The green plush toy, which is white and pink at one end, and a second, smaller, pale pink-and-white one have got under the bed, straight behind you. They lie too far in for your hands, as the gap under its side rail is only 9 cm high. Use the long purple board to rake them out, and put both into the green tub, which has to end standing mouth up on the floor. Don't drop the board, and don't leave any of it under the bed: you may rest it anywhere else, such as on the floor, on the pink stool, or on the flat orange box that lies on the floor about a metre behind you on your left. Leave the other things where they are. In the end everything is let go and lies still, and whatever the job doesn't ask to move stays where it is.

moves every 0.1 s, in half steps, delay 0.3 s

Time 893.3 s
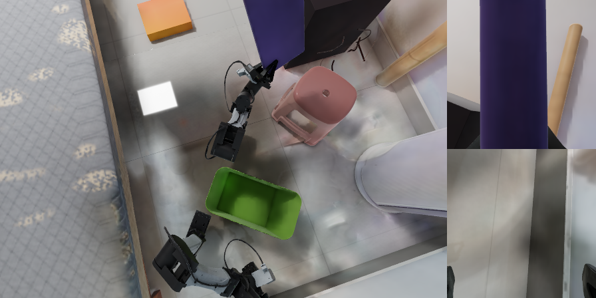C579 R544745149565572475534444424094 L549676372554439558545463419024

L436520570483470494490
L434514569485470495490
L431508568488470496490
L432504563490470497490
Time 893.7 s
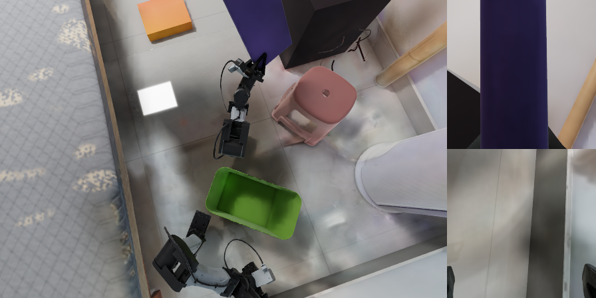C579 R544745149565572475534444424094 L540681382543446573544442431024

L432506563491470499490
L430508564492470501490
L429508562491470503490
L427508561491472503490
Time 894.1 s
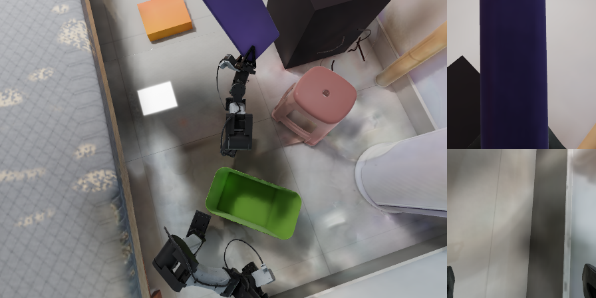C579 R544745149565572475534444424094 L529685392530453583539426445024

L428508559491472505490
L428504559492474507490
L430506558493474509490
L427504557493474511490
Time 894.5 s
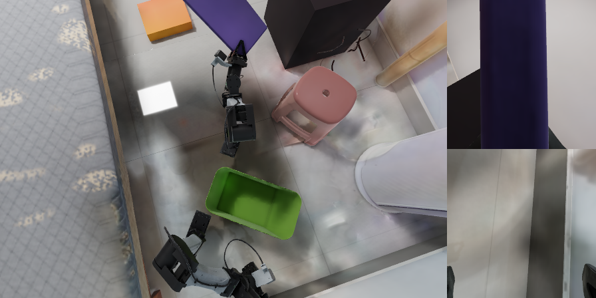C579 R544745149565572475534444424094 L518690401518463591531414459024

L429504556494476513490
L426504555494476513490
L426506553493476515490
L426506553494478517490
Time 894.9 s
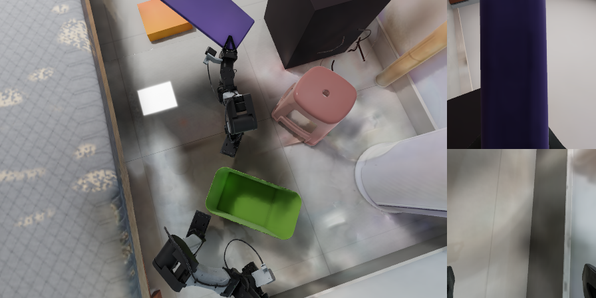C579 R544745149565572475534444424094 L505695411506474596519405473024

L425506551494478517490
L423506552494480517490
L426504548492480518490
L426508548492482518490
